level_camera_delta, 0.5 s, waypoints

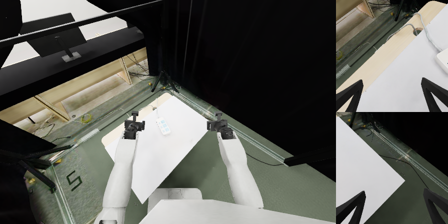R 340 737 426, 6 64 77, 99 -12 3, 90. L -241 735 425, -11 64 76, 98 18 -1, 89. Base. Camera 903, 0 82 57, 100 1 0

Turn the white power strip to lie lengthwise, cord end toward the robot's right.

R500500500500500500499 L500500500500500500499 B519484510
